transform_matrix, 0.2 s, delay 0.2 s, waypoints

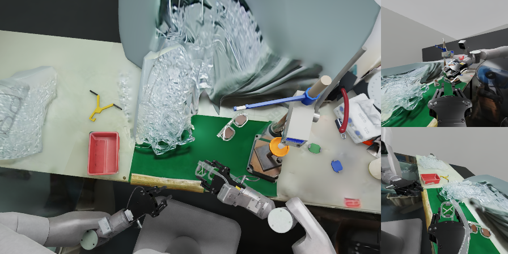R 320 19 140, 29 89 -37, 94 -20 27, 46. L 220 117 135, 71 -65 26, -68 -74 0, 25. Camera 195 28 1003, 27 8 -96, 30 -96 0
right matrix: -0.167 0.943 0.289 0.320 0.422 -0.196 0.885 0.019 0.891 0.270 -0.365 0.140; gripper: 0.046
left matrix: -0.188 -0.676 0.713 0.220 0.173 -0.737 -0.653 0.117 0.967 0.000 0.256 0.135; gripper: 0.025

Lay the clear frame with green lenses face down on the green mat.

right matrix: -0.273 0.957 0.095 0.336 0.678 0.121 0.725 0.020 0.682 0.262 -0.682 0.107; gripper: 0.000
left matrix: -0.197 -0.677 0.710 0.220 0.176 -0.736 -0.653 0.117 0.964 -0.003 0.264 0.135; gripper: 0.026
